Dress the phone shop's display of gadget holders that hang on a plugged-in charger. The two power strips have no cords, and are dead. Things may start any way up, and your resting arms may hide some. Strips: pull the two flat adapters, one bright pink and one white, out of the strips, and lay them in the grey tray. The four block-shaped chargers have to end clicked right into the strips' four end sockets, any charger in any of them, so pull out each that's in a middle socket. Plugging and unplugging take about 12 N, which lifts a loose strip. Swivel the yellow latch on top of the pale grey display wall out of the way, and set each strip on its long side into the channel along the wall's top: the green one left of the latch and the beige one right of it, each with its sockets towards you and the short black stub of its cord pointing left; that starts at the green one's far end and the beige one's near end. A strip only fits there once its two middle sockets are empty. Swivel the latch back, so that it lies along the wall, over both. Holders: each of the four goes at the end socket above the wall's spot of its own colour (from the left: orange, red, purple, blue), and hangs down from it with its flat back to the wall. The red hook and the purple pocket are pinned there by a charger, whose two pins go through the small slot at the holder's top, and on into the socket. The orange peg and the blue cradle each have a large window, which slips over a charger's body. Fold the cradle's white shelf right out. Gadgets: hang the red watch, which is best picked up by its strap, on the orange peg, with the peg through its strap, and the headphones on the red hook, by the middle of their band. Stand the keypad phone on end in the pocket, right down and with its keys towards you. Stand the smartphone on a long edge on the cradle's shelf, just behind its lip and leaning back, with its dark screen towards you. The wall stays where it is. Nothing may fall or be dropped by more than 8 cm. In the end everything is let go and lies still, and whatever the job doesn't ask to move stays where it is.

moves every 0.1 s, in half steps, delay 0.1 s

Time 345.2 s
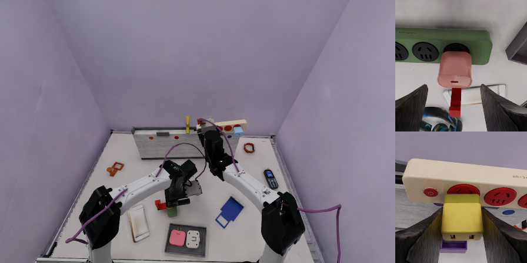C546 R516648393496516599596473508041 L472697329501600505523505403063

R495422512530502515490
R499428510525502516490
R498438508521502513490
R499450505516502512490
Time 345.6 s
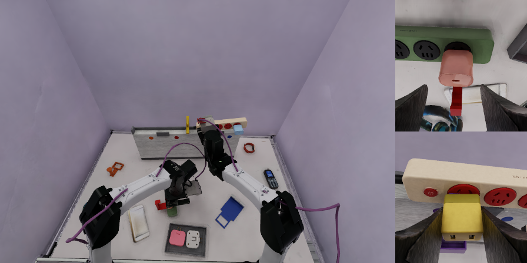C546 R516645394496510599596474506041 L471697329500600506523506403063

R497458502512500509490
R497468502508500507490
R497478499506498506490
R497490499
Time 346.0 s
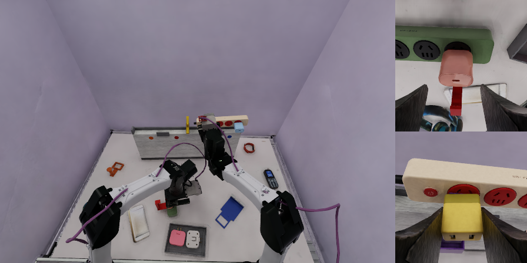C546 R516640395497504600597477503041 L471697329500600506523506403063

hold
hold
hold
hold
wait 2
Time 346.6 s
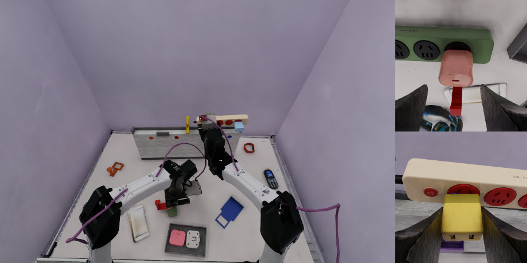C546 R516639395497502600598478503041 L471697329500600506523506403063

hold
hold
hold
hold
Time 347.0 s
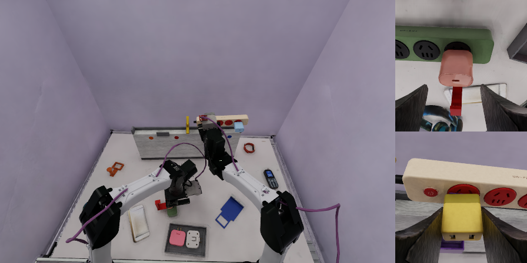C546 R516639395497502600598479503041 L471697329500600506523506403063

hold
R498502497
R497502495
R497500495
R496500493
R494498494
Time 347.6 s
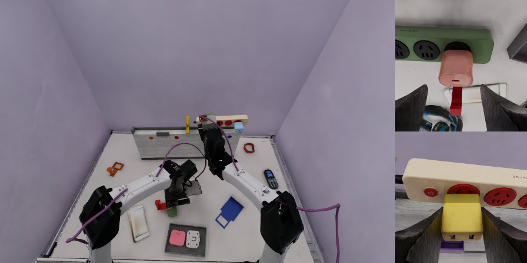C546 R515639395497503600598478504041 L471697329500600506523506403063

R493498492
R492498493
R491498492
R488498491
R487498489
R487498489
R488498491502498499490
R490498490
R490498490
